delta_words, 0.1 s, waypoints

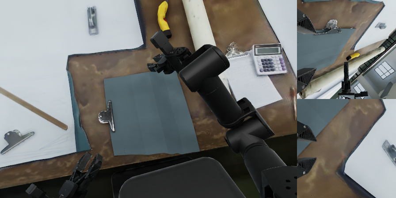R 22 764 408, -46 80 40, 64 -2 77, 34. L -195 735 21, 39 26 89, 69 -72 -9, 72. Camera 859, 0 95 30, 100 0 0

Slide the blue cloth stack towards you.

R left 33 down 4 away 8 tipnear 1 ccw 3 tipright 2 close 12 L right 4 down 8 near 23 tipnear 2 cw 1 tipright 6 close 7
